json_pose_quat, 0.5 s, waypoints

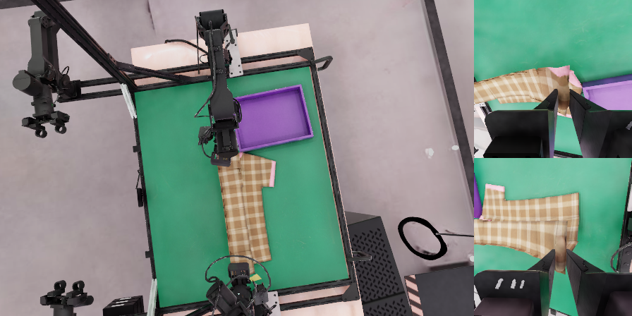R -31 -312 179, 13 34 -93, -3 -94 -35, 12. L -27 104 178, -11 -31 -94, 26 91 -33, 12. Camera 5 -56 1214, 0 12 -99, 99 -15 -1
{"right": {"position": [-0.031, -0.312, 0.179], "rotation": [0.175, -0.982, 0.027, -0.063], "gripper": 0.012}, "left": {"position": [-0.027, 0.104, 0.178], "rotation": [0.031, -0.137, -0.976, 0.165], "gripper": 0.012}}

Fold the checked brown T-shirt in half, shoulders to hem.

{"right": {"position": [-0.054, -0.312, 0.155], "rotation": [0.134, -0.987, 0.017, -0.090], "gripper": 0.000}, "left": {"position": [-0.050, 0.105, 0.155], "rotation": [0.036, -0.132, -0.972, 0.190], "gripper": 0.000}}
